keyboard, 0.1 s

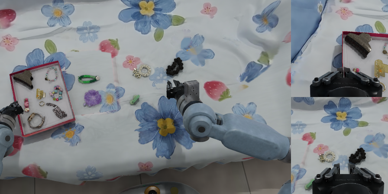R 100 912 377, -19 70 69, 98 10 17, 21. L -542 1016 328, -24 72 65, 94 -1 35, 3. Camera 1110, 0 95 33, 100 0 0

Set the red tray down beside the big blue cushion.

L> d1 f6 w1 x3
